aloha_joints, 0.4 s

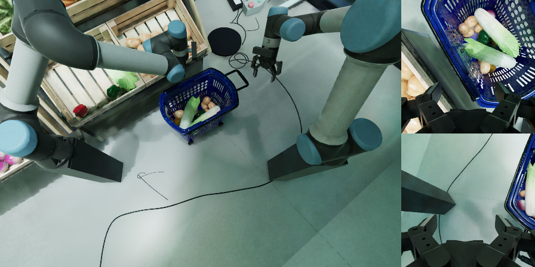R joints -168 -66 111 -105 -83 232, 366 -352 618, -52 1 -86, 57 75 -33, 85. L joints -240 -42 85 -135 -88 27, 476 54 548, 5 -1 -100, -100 -4 -5, 79. Camera -221 -29 1475, 33 -1 -94, -1 -100 0
[-4.197, -0.731, 1.484, -2.359, -1.528, 0.478, 0.93, -2.925, -1.148, 1.942, -1.836, -1.450, 4.050, 0.99]

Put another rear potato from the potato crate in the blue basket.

[-4.176, -0.773, 1.443, -2.353, -1.546, 0.395, 0.93, -2.925, -1.148, 1.942, -1.836, -1.450, 4.050, 1.00]
